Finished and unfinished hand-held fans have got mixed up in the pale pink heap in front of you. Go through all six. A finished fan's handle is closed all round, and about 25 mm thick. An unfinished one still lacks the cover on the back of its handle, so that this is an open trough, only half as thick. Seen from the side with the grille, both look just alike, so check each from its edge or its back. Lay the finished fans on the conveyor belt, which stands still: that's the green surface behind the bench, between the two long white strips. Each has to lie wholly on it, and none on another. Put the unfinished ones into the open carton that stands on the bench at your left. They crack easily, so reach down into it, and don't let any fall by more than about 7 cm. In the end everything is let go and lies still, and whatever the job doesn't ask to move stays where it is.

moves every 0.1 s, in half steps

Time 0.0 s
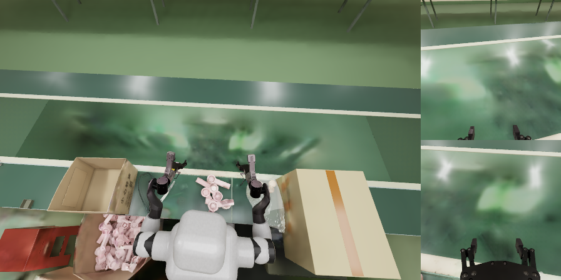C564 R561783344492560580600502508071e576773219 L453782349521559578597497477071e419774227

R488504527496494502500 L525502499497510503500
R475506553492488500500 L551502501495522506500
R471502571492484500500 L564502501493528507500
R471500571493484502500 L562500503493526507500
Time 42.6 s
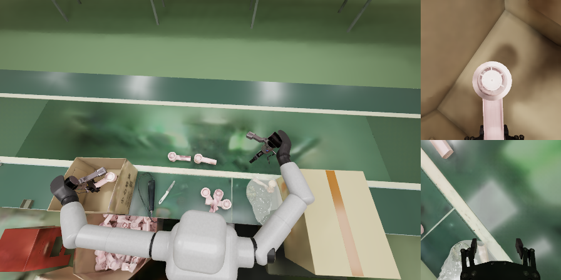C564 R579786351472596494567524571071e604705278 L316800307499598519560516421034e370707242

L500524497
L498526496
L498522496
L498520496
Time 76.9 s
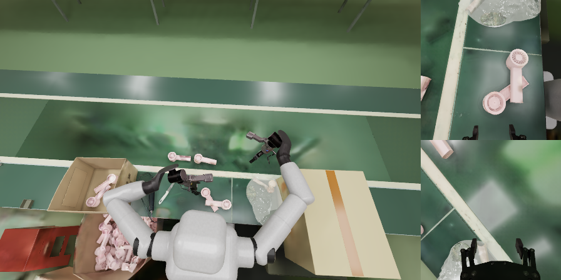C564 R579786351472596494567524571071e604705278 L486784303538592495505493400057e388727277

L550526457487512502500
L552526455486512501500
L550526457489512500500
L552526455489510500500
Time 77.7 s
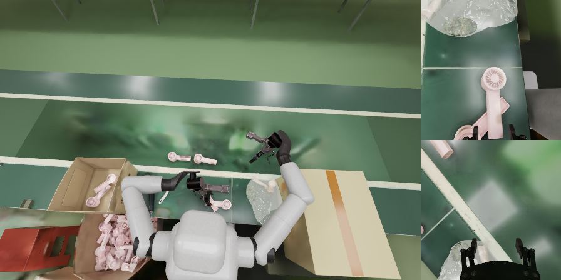C564 R579786351472596494567524571071e604705278 L506793287533592481493482402057e406726292

L525516485512504511500
L525514482513506512500e558464537
L519512488512504511500e549470529
L513508495509502505500
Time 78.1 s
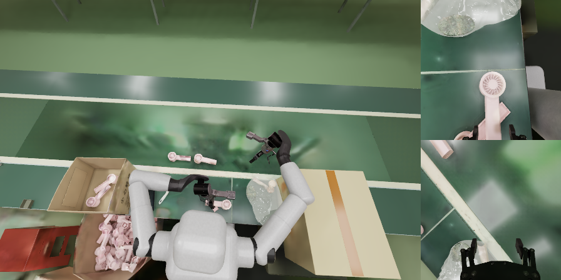C564 R579786351472596494567524571071e604705278 L511796284526596489493490401057e417720299

L510508495509502505500
L511508494510502507500e537484515
L511508491512502508500e543476518
L511506497514502508500
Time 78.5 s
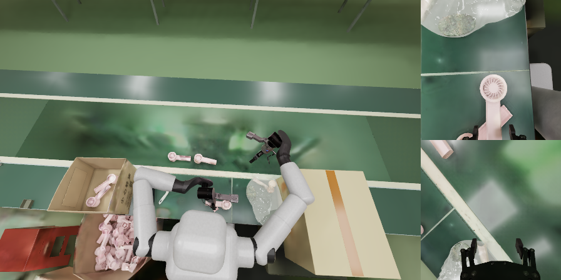C564 R579786351472596494567524571071e604705278 L513798283521598496493497400057e423717301

L513506495513502509500
L510506493509502508500e546462515
L506504497506502503500e527462512
L497500506
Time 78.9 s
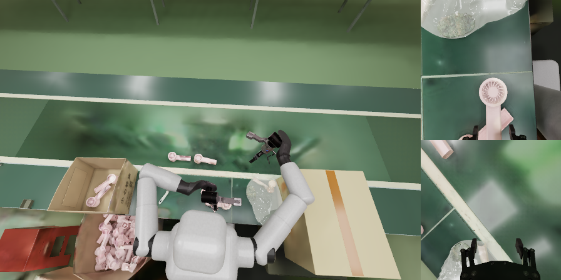C564 R579786351472596494567524571071e604705278 L515798282518598501493502400057e430713303

hold
hold
hold
L504520498
L507536498503500500500
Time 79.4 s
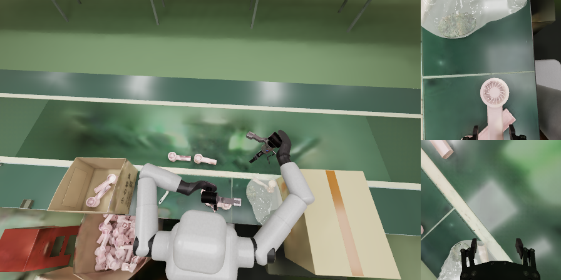C564 R579786351472596494567524571071e604705278 L515800283518598502492504400057e431713304

L504534493e527486506
L504528493e530472506
L503524503
L503522503
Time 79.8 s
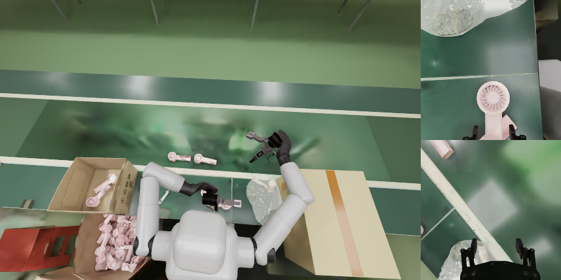C564 R579786351472596494567524571071e604705278 L516806282518598503492504400057e435711304

L503516500e521480503
L501514499e524474503
L499514504
L501516501
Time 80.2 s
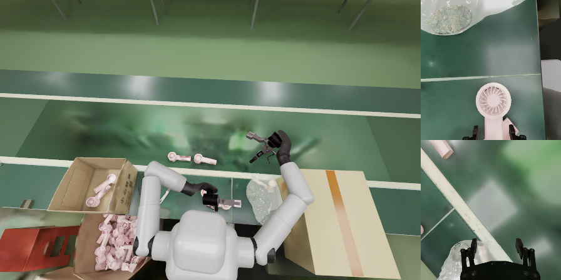C564 R579786351472596494567524571071e604705278 L516809282518598503492504400057e438709305

L503516500
L503512497
L501506499500500500460e513492501
L501502499500500500460e510490501
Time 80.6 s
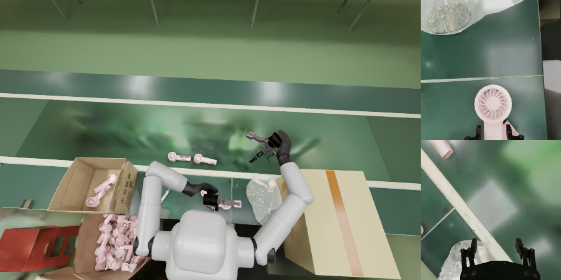C564 R579786351472596494567524571071e604705278 L517811282518598503492504400040e439709305

L499500501501500501460
L500500500501500501468
L500500500500500500468
L501500499500500500468
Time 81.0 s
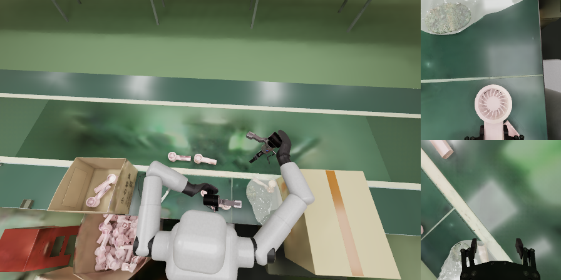C564 R579786351472596494567524571071e604705278 L517811282518598503492504400033e440709305

hold
hold
hold
hold
L500470500
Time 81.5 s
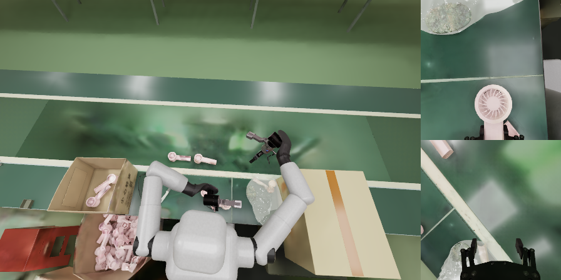C564 R579786351472596494567524571071e604705278 L517810282517598503492504400033e439708305

L500438500
L494426522504504496490
L485434537510506493490
L473458554511506491490e447446490
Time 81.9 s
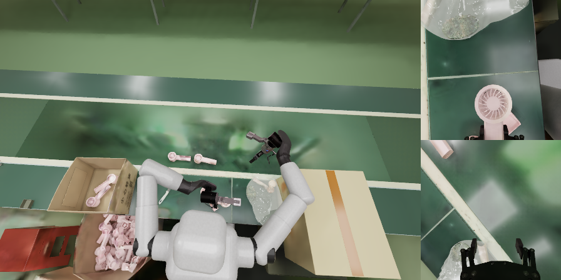C564 R579786351472596494567524571071e604705278 L515798286521598505490508401033e433700304

L467478559512508490490e444452487
L460492567514506491490
L459496563512506490490
L460496561512506490490
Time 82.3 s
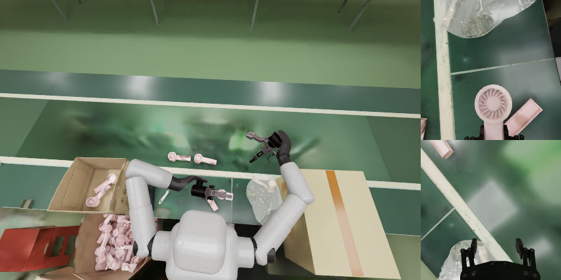C564 R579786351472596494567524571071e604705278 L508796299529595513485518403033e422693301

L457496561511506491490
L460496561511508491490
L460496564512506490490
L463496561511504491490e444504476
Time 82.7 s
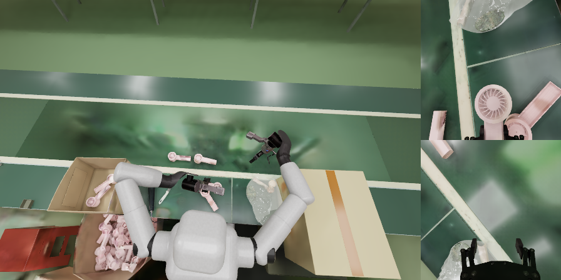C564 R579786351472596494567524571071e604705278 L502795309536591518481526405033e413690297

L467496551510504493490e448512477
L476498538507502493490
L484500521
L487500518503502497490
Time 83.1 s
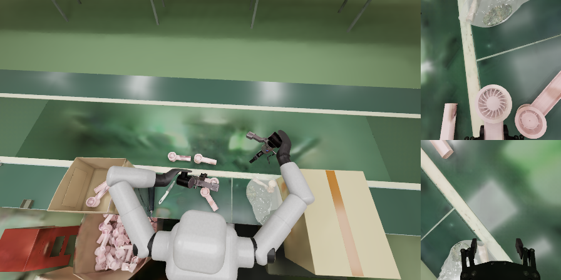C564 R579786351472596494567524571071e604705278 L497795317540589522480532407033e406691294

L490496520504504496490
L485498522e474518487
L488498519504500498490e475522488
L492498514
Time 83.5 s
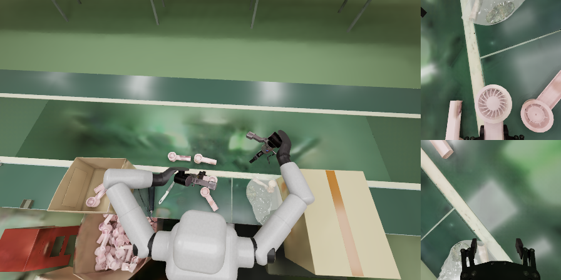C564 R579786351472596494567524571071e604705278 L495795321543588523479535409033e402693291

L493498513503502497490
L494498516
L491500516503502497490
L493498510e486514492
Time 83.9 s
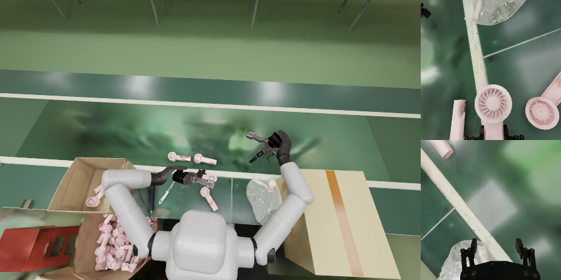C564 R579786351472596494567524571071e604705278 L494794324545586524478537410033e400694291

L494500503e488514495
hold
hold
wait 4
L491500527497490500490
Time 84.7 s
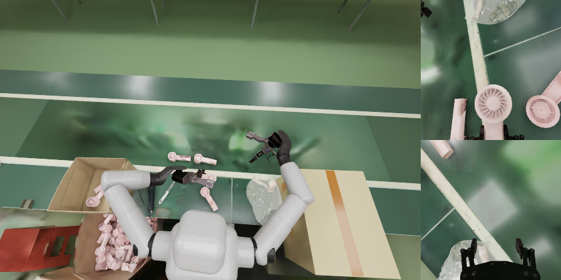C564 R579786351472596494567524571071e604705278 L493794325545586524479536409033e399695290

L481500553493482499490
L476498570493478499490
L476498570493478499490
L476500570493478499490
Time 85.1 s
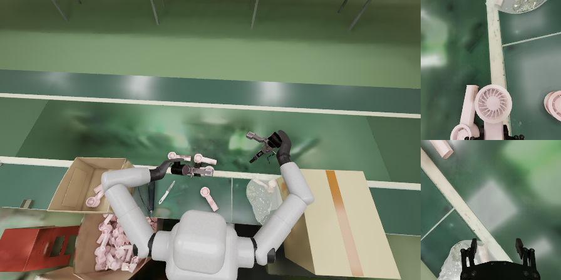C564 R579786351472596494567524571071e604705278 L488794337542587525493531405033e399696290

L476500570493480499490e503520506
L478502569493480499490e505522507
L478502569493478499490
L476504568493478499490
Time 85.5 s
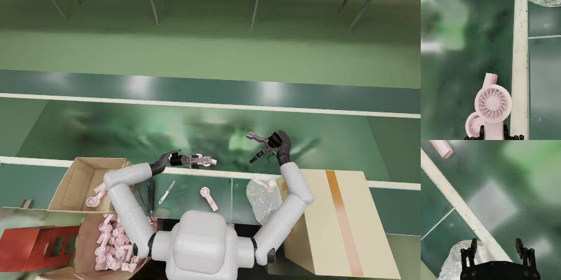C564 R579786351472596494567524571071e604705278 L483795351538589526507526404033e401699292

L478504569493478499490
L475506569493478499490
L476506568493480499490
L476506568493478499490
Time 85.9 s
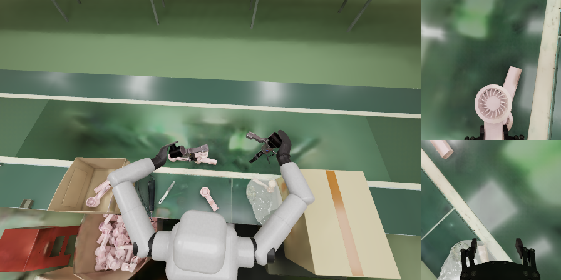C564 R579786351472596494567524571071e604705278 L478796364535590527522520404033e406702295

L478508569493478499490
L478510569493480499490e533528517
L478512569493480499490e538532518
L477518566493478499490
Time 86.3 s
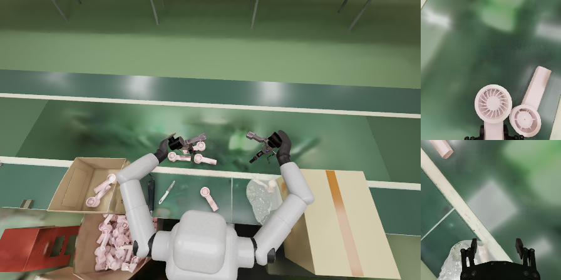C564 R579786351472596494567524571071e604705278 L473798377532591527536515408033e412706298

L480524563493478499490
L485534549494484500490
L490540534497490500490
L494538522497494500490
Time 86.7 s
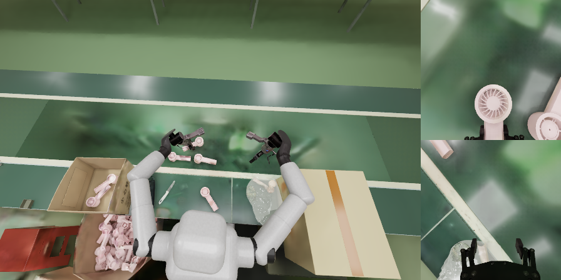C564 R579786351472596494567524571071e604705278 L470804386529592527545511411033e421712301

L495524512
L500520506
L500522503
L500524500
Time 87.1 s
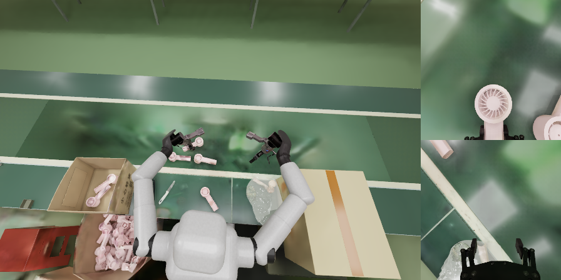C564 R579786351472596494567524571071e604705278 L470808387529592526546511412033e425716302

L500520500
L501516501
L500516500
L499516501
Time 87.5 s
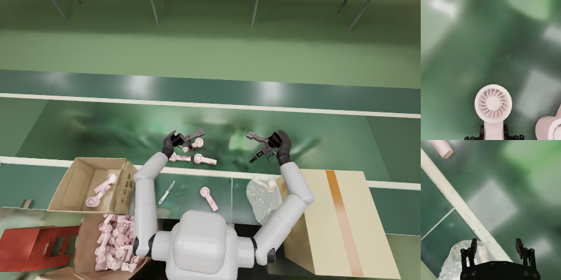C564 R579786351472596494567524571071e604705278 L470812387529592526546511412033e426718302

L499516501
L501510501
hold
hold
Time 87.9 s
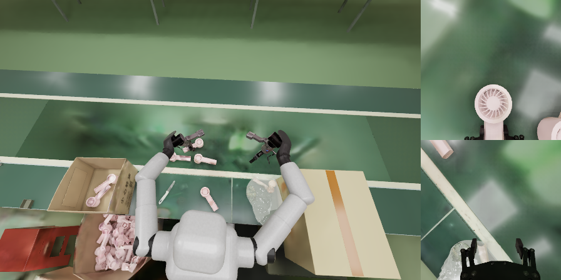C564 R579786351472596494567524571071e604705278 L470813388529592526546511412033e427719302

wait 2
L500500500500498500520
L500500500500498500520
L500500500500500500518
L500498500500500500505
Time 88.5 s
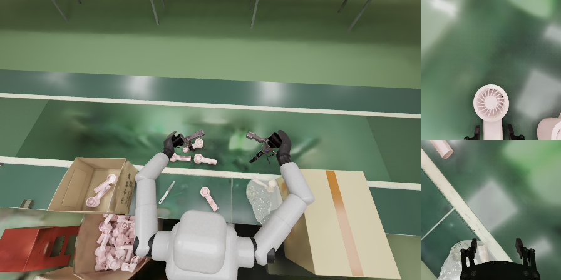C564 R579786351472596494567524571071e604705278 L470813388529592526546511412051e427719302

hold
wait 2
L493474493
L487448485
L493418480
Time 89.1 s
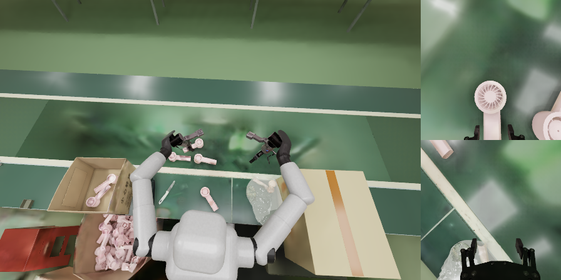C564 R579786351472596494567524571071e604705278 L468807385528592526546511412052e422714301

L506406473
L511438483
L507476495
hold
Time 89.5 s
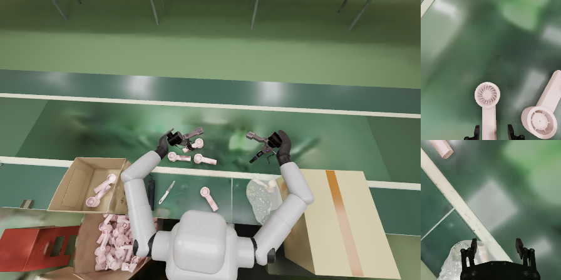C564 R579786351472596494567524571071e604705278 L469797383529592527546511412052e415707300

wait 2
L510502471496512504505
L520502442493524507505
L524500430492530509500
L522498431492532509500
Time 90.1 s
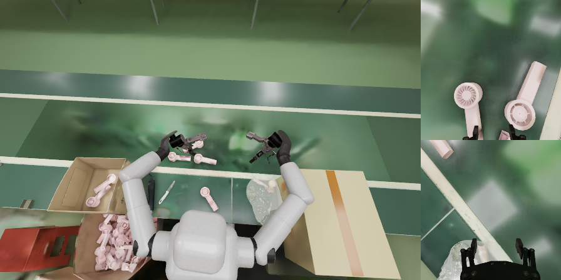C564 R579786351472596494567524571071e604705278 L473798372528595517531508405056e414704299

L524498432493532510500
L524498432493532510500
L525500431493532510500
L525500431493532510500e501490499
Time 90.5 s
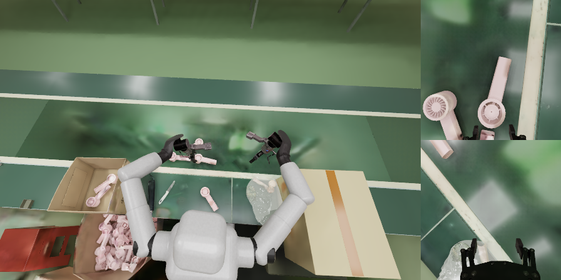C564 R579786351472596494567524571071e604705278 L477798358523597507508505400056e415699299

L527500429493532510500e503492500
L529498429493530507500
L527498429495530509500
L525500431495532509500
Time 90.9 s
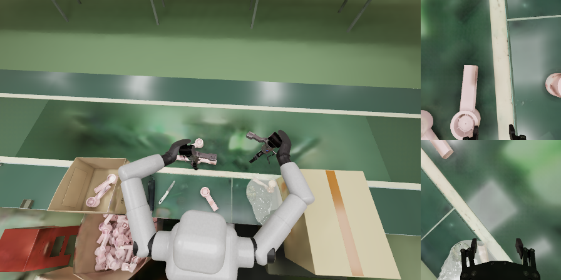C564 R579786351472596494567524571071e604705278 L482798346518598499490501401056e416697300

L527500429496532507500
L525500431498532509500
L524500430498532509500
L524500430499532507500e516494504
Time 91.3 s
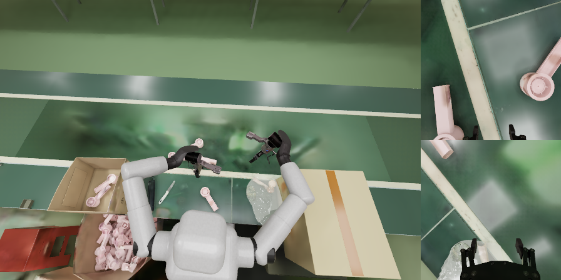C564 R579786351472596494567524571071e604705278 L487798330511599493466498406056e420694300

L524502430499532507500e514498505
L528502428497532506500
L529502427497532506500
L527500429500532506500
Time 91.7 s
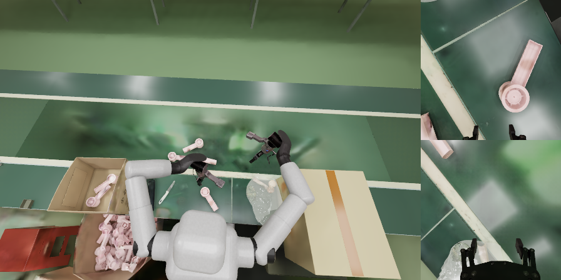C564 R579786351472596494567524571071e604705278 L493798316505599491446495416056e424693301

L524502430500532503500
L524504430499532501500
L514504458499520501500
L513506463499518499500
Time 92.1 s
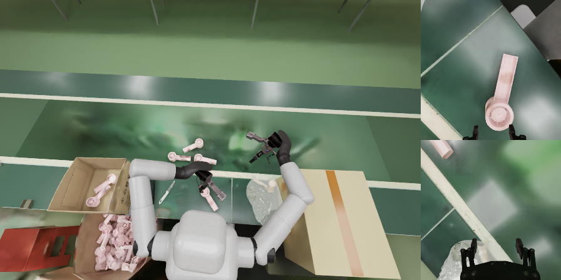C564 R579786351472596494567524571071e604705278 L496799305502599490432494427056e428692302

L514506461497520497500
L515506454496522496500
L507506474499512499500e501512501
L506506478497510497500e497514503
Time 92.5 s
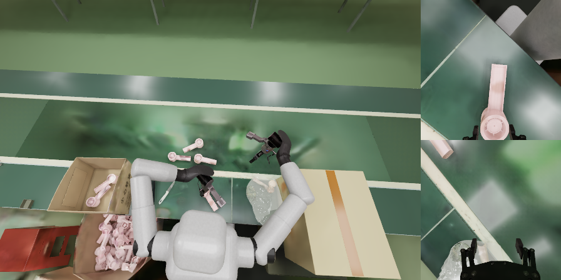C564 R579786351472596494567524571071e604705278 L498800299503599488424494435056e429693303

L510506477497512494500
L507504477497512494500
L506504481496508496500
L505504486497506497500
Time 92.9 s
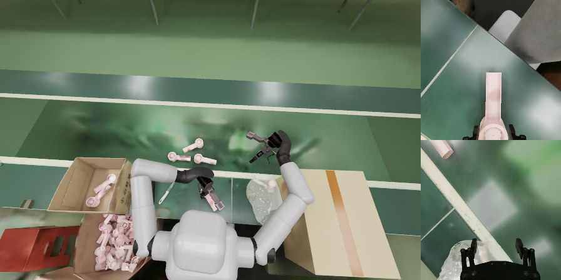C564 R579786351472596494567524571071e604705278 L500800295505599485420495440056e429694303

L505504486498508496500
L506504484498508496500
L505504486497508497500
L502504491
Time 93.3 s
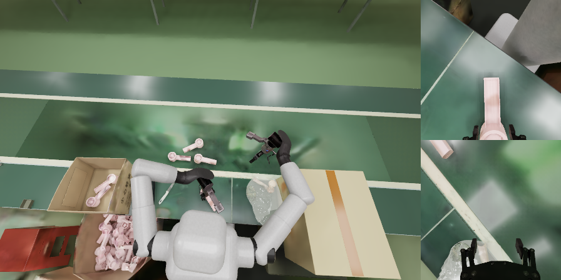C564 R579786351472596494567524571071e604705278 L501801292507598484417496444056e429695303

L501502496
hold
hold
L501522496
L503538494
